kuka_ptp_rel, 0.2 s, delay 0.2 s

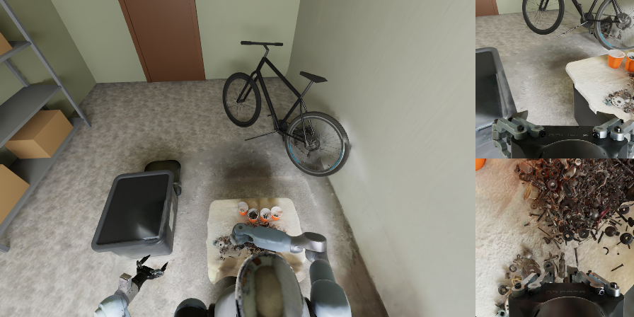R joints -8 75 -54 85 148 34 71, 416 58 24, 13 9 -99, -79 -59 -16, 19. L joints 97 -70 -88 -114 -12 27 69, 302 456 238, 77 -30 -56, -37 -93 0, 103. Camera -48 61 1356, 67 -3 -74, -5 -100 -1

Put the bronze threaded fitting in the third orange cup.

R: PTP_REL {A1 -0.41, A2 0.04, A3 0.06, A4 -0.10, A5 -0.32, A6 0.34, A7 -0.37}
R: GRIP(0.0)
